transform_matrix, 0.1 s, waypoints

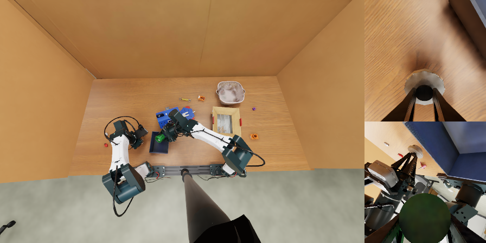R 192 160 162, -26 82 -52, -67 -54 -51, 43. L 194 320 65, 13 -8 -99, -69 -72 -3, 19. Camera 19 35 896, 35 -1 -94, -2 -100 0
right matrix: 0.696 -0.669 -0.261 0.192 -0.212 -0.538 0.816 0.160 -0.686 -0.513 -0.516 0.162; gripper: 0.043
left matrix: 0.708 -0.695 0.128 0.194 -0.691 -0.718 -0.082 0.320 0.149 -0.031 -0.988 0.065; gripper: 0.019

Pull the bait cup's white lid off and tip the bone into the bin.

right matrix: 0.689 -0.680 -0.251 0.179 -0.270 -0.562 0.782 0.171 -0.673 -0.471 -0.571 0.125; gripper: 0.000
left matrix: 0.719 -0.693 0.061 0.179 -0.688 -0.721 -0.078 0.320 0.098 0.014 -0.995 0.042; gripper: 0.000
